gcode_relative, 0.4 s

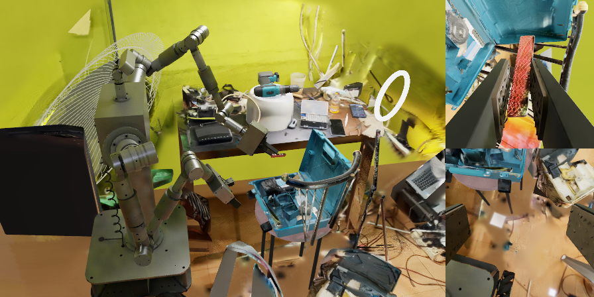R 353 -306 317, 55 16 -82, 27 -96 0, 75. L 592 -23 313, 77 -49 -42, 38 -17 91, 14. Camera 142 -1491 1376, 12 82 -56, 99 -14 0

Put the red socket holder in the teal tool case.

T1 G91 G1 X0.0 Y0.0 Z0.0 A0.0 B0.0 C0.0 S73.3
T2 G91 G1 X24.2 Y-42.7 Z-25.0 A-33.4 B26.7 C20.3 S0.0
